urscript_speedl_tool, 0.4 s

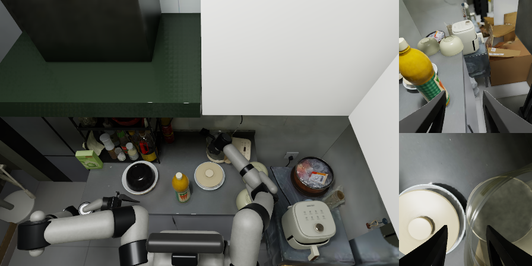R 53 1123 661, -29 94 17, 52 1 85, 41. L -282 1010 318, 96 29 -1, -7 20 -98, 39. Camera 1290, -1 83 56, 100 2 0

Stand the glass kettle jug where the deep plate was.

speedl(in_tool([-0.001, 0.002, 0.002, -0.02, 0.01, 0.01]), a=5) # right
rq_move(255) # right
speedl(in_tool([0.000, 0.000, 0.000, 0.00, 0.00, 0.00]), a=5) # left
rq_move(139) # left
